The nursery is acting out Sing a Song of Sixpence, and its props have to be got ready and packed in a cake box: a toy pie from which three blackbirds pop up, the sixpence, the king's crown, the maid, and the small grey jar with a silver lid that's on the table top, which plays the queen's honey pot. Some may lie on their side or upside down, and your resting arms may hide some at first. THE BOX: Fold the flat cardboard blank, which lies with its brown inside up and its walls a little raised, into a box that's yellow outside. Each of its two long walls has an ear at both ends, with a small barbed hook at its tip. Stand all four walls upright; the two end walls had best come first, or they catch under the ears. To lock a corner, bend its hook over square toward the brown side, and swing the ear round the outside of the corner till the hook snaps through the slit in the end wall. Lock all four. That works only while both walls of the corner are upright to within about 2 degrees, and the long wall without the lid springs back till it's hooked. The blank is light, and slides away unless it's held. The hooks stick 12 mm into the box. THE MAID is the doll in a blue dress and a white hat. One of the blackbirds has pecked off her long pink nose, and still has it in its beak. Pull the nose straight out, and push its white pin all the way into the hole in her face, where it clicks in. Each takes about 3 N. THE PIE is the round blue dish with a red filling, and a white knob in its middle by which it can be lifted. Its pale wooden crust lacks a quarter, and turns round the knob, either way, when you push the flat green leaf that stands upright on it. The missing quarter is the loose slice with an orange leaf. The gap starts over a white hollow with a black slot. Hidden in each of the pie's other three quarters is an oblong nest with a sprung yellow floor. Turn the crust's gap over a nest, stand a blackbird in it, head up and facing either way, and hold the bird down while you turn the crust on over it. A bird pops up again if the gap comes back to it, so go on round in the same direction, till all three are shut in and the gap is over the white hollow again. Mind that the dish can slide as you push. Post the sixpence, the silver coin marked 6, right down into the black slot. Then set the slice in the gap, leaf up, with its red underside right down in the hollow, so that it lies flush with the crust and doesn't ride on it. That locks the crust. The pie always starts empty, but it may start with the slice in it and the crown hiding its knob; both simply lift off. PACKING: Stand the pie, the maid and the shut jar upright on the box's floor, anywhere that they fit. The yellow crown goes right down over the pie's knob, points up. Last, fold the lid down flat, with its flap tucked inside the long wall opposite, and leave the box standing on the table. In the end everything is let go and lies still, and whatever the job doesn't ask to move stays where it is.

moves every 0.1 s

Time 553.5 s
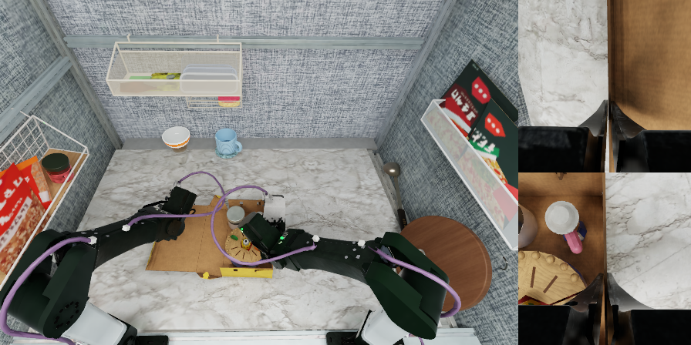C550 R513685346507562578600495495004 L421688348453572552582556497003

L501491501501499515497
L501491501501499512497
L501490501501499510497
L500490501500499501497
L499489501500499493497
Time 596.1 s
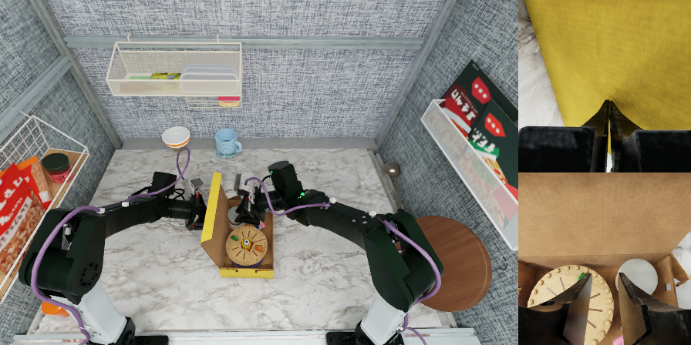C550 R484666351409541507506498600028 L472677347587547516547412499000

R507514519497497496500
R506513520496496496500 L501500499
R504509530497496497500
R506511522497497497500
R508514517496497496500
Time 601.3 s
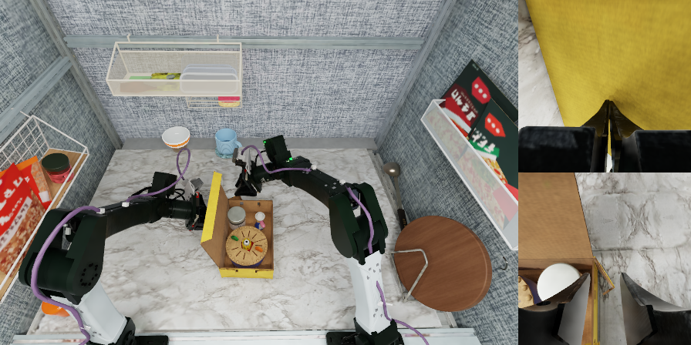C550 R481671378410544504504500600037 L473677347587547517548412500000

R501503499499500500511
R501503499
R500503499
R500502499
R498506500
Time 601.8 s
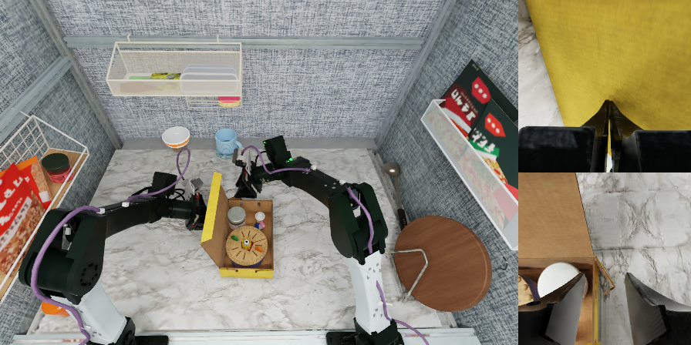C550 R481672378410544503504501600043 L473677347587547517548412500000

R496511500
R494516500
R493518501
R494511502
R494508504
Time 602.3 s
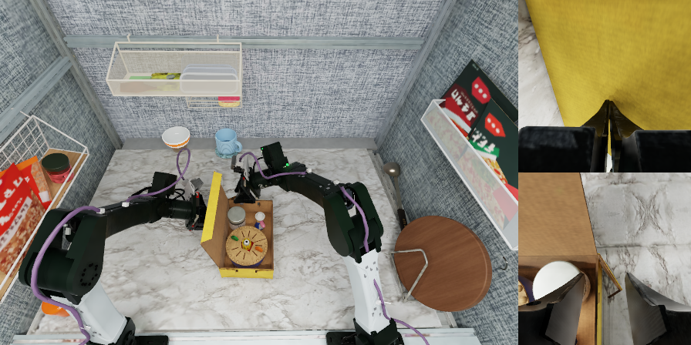C550 R480678376411545501503503600043 L473677347587547516548412500000

R495505505503501501500
R495503505
R495506504
R495507504
R497505504
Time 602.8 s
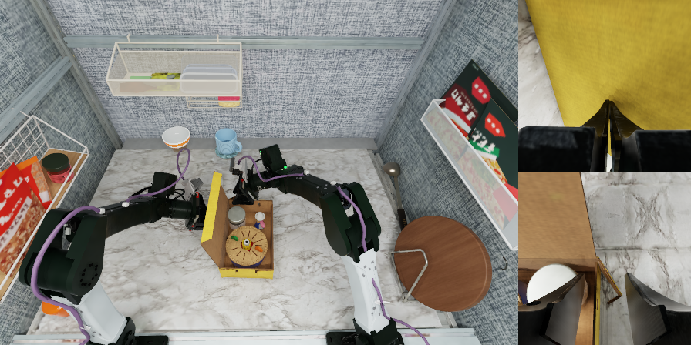C550 R479681376410544501502501600043 L473677347587547516548412500000

R497506505
R497506505
R497505505
R497504505
R498501505
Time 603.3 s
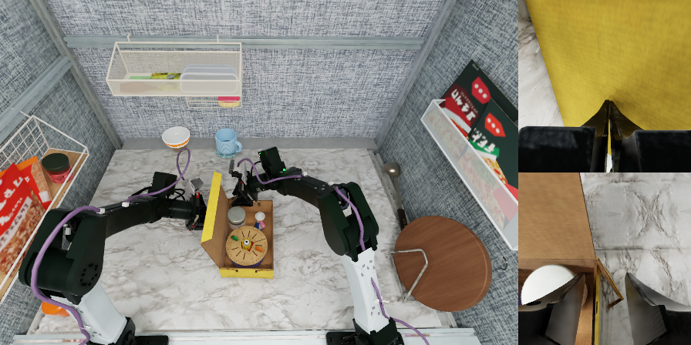C550 R478683376410544501502501600043 L473677347587547516548412500000

R499500505
R499500504
R499500504
R499499505
R499500504
R499499504
R499500504
R499499505
R499500504
R499500505
R499500505
R499500505
R499500504
R499499504
R500499504
R500499504
R500499504
R500500504
R500499504
R500499504
R500500504
R500500504
R500499504
R500499504
R500499504
R500499504
R500499504
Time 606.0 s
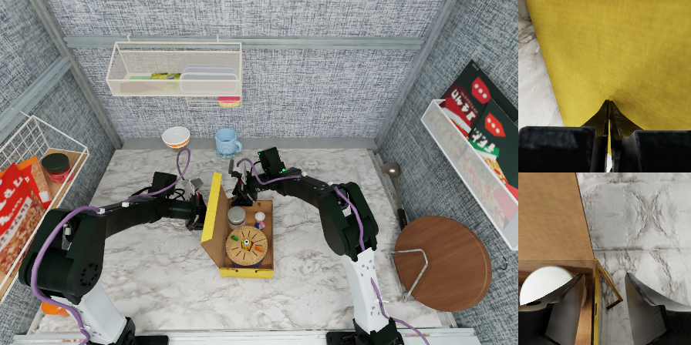C550 R478683377410544502503501600043 L473677347587547516548412500000

R500499504
R500499503
R500499502
hold
hold
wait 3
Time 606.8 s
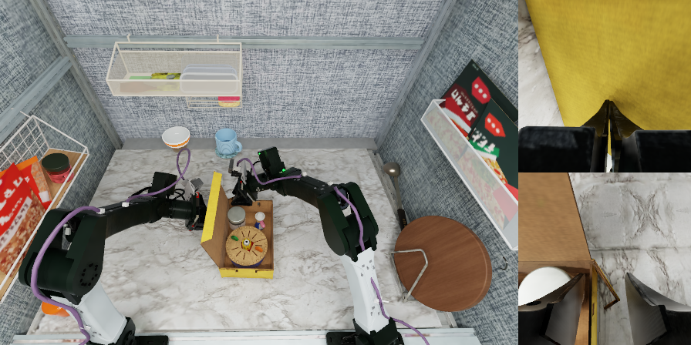C550 R478683377410544503504500600043 L473677347587547516548412500000

R500499497500500501460
R499499494500500500460
R499499493500500500471
R501497498503502499495
R501497495502502499495
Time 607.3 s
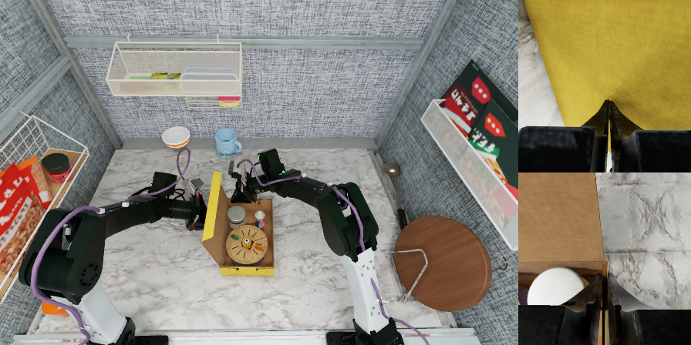C550 R477683375409542501502502600006 L473677347587547516547412500000

R501497493502502499495
R501497494
R501497494
R501497494499501497495
R501497494499501497495
R501497494499501497495
R501497494499501497495
R501497494499501497495
R501497494499501497495
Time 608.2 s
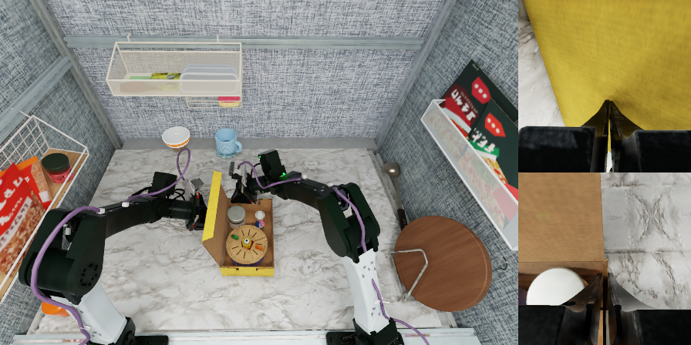C550 R477683375409542503503500600006 L473677347587547516547412500000

R501497494
R501497494
R501497495
R501497495
R500497495
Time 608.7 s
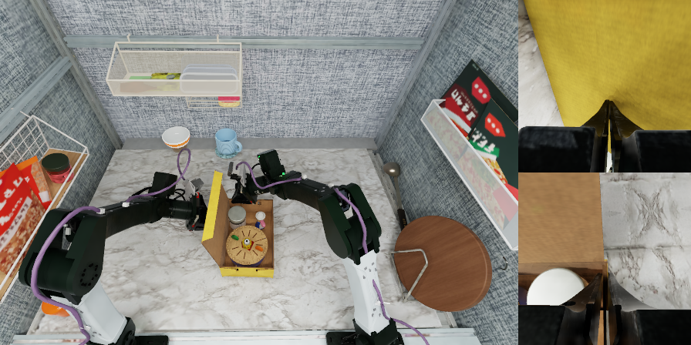C550 R478683375411545505505500600006 L473676347587546516547412500000

R499497496
R499497496
R499497496
R499497496
R499497496
R499497496
R499497496
R499497496
R499497496
R499497496
R499497496
R499497497
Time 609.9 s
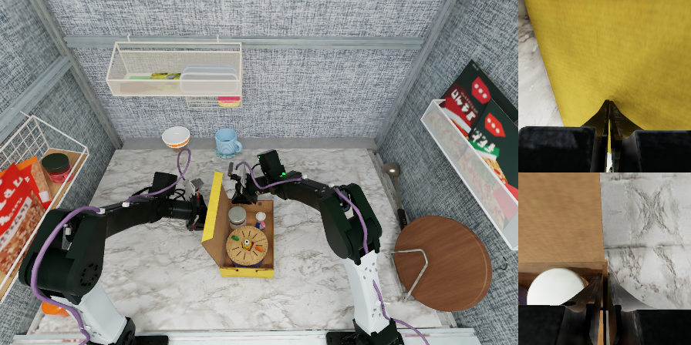C550 R478683375411545505505500600006 L473676347587546516547412500000

R498498497
R498497498
R498497498
R498497498
R498497498
R498497498
R498497498
R498497498
R498497498
R499497499500499502515
R499497500500499502515
R501495501500499502514
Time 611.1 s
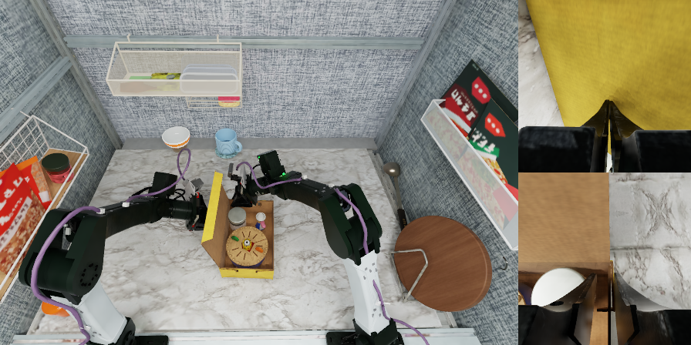C550 R478683373410544502503502600019 L473677347587547516547412500000

R503493507
R506484507
R510474507
R514466507 L497500500
R516458509504502501500 L493500500
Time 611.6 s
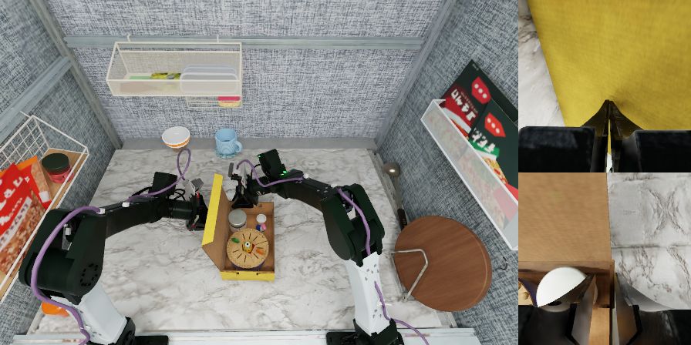C550 R479680370411545499502505600021 L473677347587547516547412500000

R526460505505502502500 L491496500
R537467502506502502500 L490492499
R545478502507503501500 L492488498
R551492502506504499500 L494480498501503498500
R551500502506504498500 L495473499502503497500
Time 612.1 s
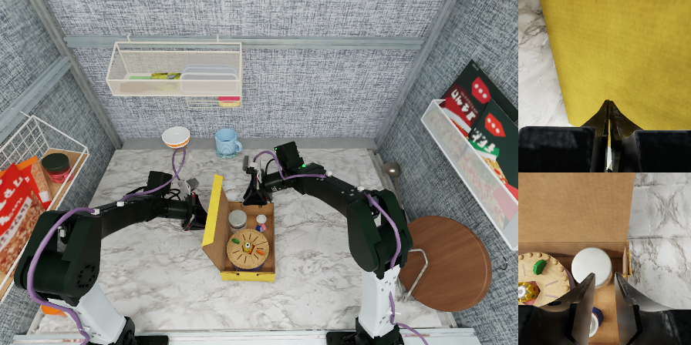C550 R491668364409542498501507600021 L469675347586548517549413502000

R551503500506503498500 L495469499502503497500
R538502505507503498500 L497474497501503496500
R538502503508502498500 L498473496501504496500
R539504499508502498500 L498473496500504496500
R546507494507503498500 L497469496500504496500
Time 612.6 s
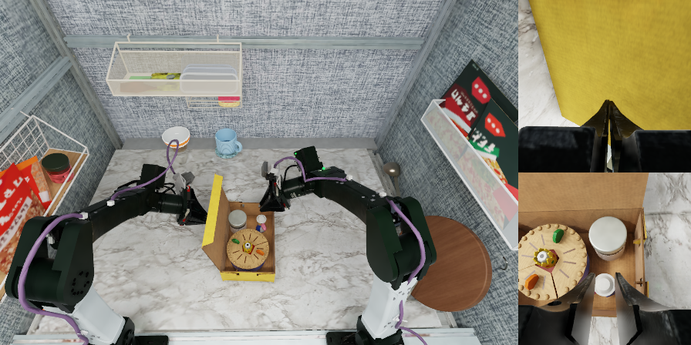C550 R504668358409542497501508600021 L467668348586547518548412501000

R548510491507503498500 L497466497500504495500
R545512490508503498500 L497465495500504495500
R542516486508502497500 L497466494499504495500
R531515493507502497500 L498474494499504496500
R527519493507502497500 L497470494499504495500
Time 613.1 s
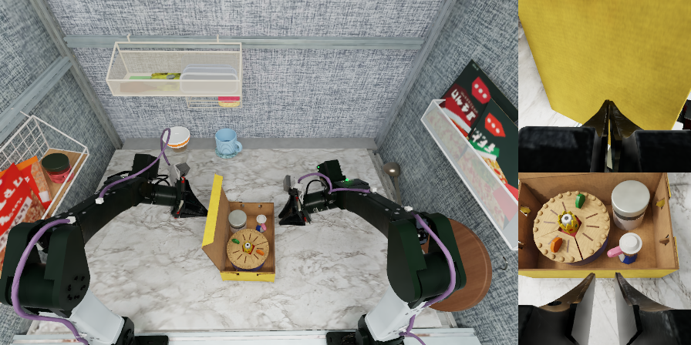C550 R517671349409542499502507600021 L465659348587546517547412500000

R525524491507502497500 L496466494499503495500
R522524494506502497500 L497468494500503495500
R513527499508503497500 L499475494500503496500
R504527504509502498500 L501484493500504496500
R502526506509503498500 L502490494499504496500
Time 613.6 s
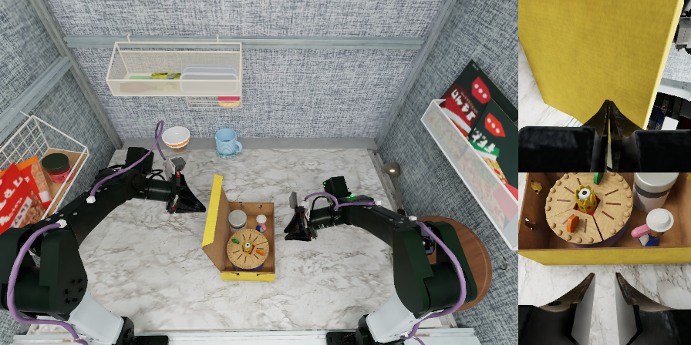C550 R521679340409542499502509600021 L464653348588545517546411500000

R499521512508503498500 L502491496500503496500
R495517517509503498500 L502491497500503496500
R493516519508503497500 L502491498501503496500
R494518518507503497500 L502491498501503496500
R498516520506504496500 L502491498501503496500
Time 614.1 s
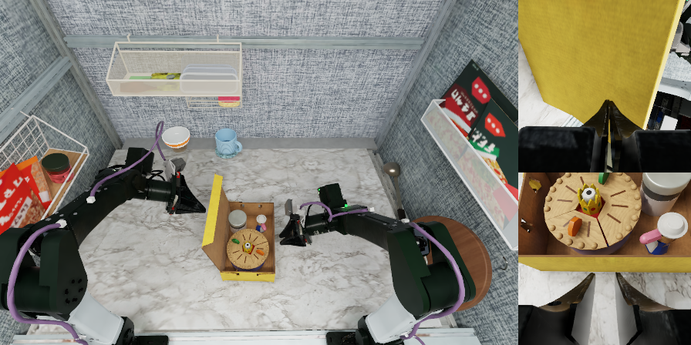C550 R517682338409540499501505600021 L464653347588545516546411501000

R500519520505505496500 L502491498500503496500
R500521519504505495500 L502491498500503496500
R500524517503505495500 L502492498500502497500
R500524517503505495500 L502494499500502498500
R501524518504505495500 L501495499
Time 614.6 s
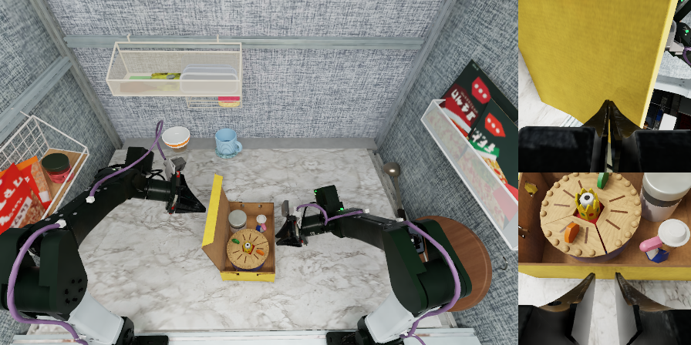C550 R515684339408539499500505600021 L464652347588544516544410500000

R501524519504505494500 L501495499
R502522519504505494500 L501495499
R503520518504505494500 L502496499
R504518517504505494500 L502495500
R504518517505505494500 L501496500
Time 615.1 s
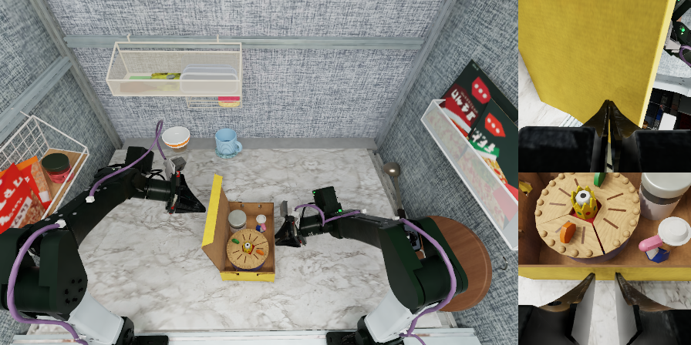C550 R514685339408539499501505600021 L464651347589544515544410500000

R504518517505504494500 L501497500
R504517516505504494500 L501497499
R504517516505504495500 L501498499
R504517516505504495500 L501498499
R504517516505504495500 L501498499
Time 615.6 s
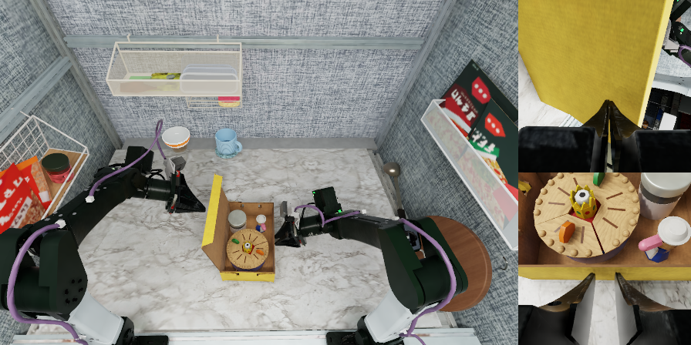C550 R514686339408540500502505600021 L464651347589544515544410499000

R504516516504504495500 L501498500
R504516516504504495500 L501498500
R504514515504504495500 L501498500
R504511514504504495500
R504510514504504495500
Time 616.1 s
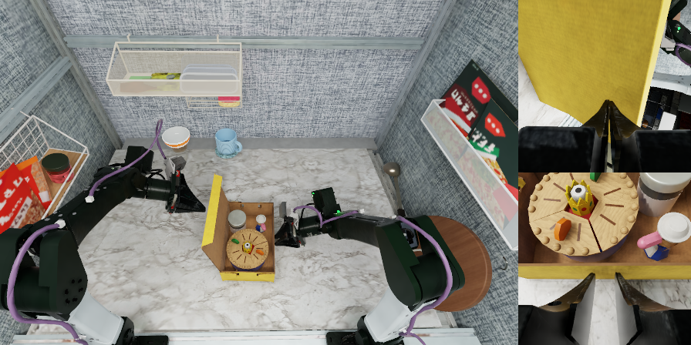C550 R514687340409540500502504600021 L464651347589543515544410499000

R504510514504503496500
R504510514504503496500
R504510513504503496500
R504509513504503496500
R504509513504503496500
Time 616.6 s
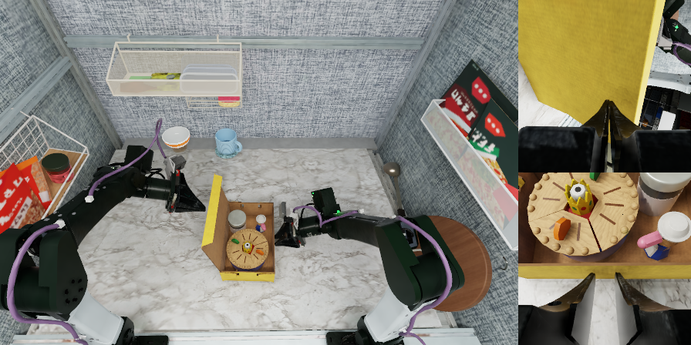C550 R514687340409541500502504600021 L464650347589542515543410498000

R504509514504503496500 L500502500
R504509513504503496500 L500503501
R504509514504503496500 L500502501
R504509513504503496500 L500502501
R504509513504503496500
R504509513504503496500
R504509513504503496500
R504509513504503496500
R504508513504503496500
R503504511503503497500
